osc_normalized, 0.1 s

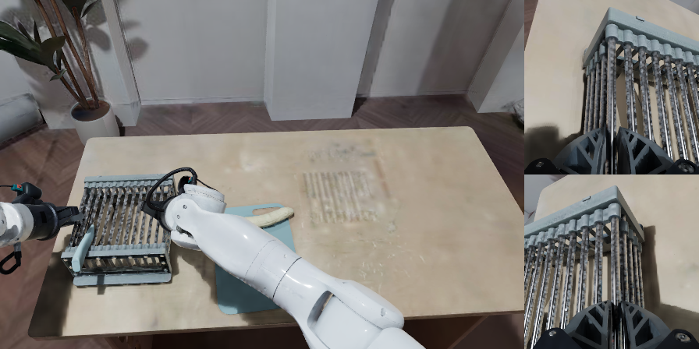R 556 199 93, 55 40 -73, 3 -88 -47, 7. L 549 400 91, 59 -33 -74, 4 -90 43, 7. Camera 10 7 864, 66 -3 -75, -2 -100 2

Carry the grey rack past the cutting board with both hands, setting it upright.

[-0.001, -0.005, -0.032, 0.000, 0.000, 0.000, 1.00, 0.000, 0.002, -0.033, 0.000, 0.000, 0.000, 1.00]
